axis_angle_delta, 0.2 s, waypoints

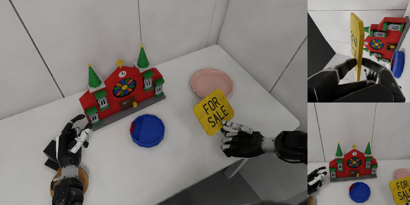R 335 -247 140, 82 45 36, 35 12 -93, 6, tips -6 136 173, -4 163 173, -9 118 108, -35 125 113, -59 129 105. L 526 165 192, 25 -86 45, 97 23 -11, 35, tips 8 120 181, 8 178 179, 12 122 112, 39 125 116, 64 129 106. Camera 92 140 789, 53 -28 -80, -46 -89 0

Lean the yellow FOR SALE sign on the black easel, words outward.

right position: 3.1 2.7 1.2; rotation: 0.15 -0.95 0.28 7.2; gripper: 0.0; thumb: 0.0 0.0 0.0; index: 0.0 0.0 0.0
left position: -0.5 -2.2 -1.1; rotation: -0.93 0.32 0.17 4.0; gripper: 3.3
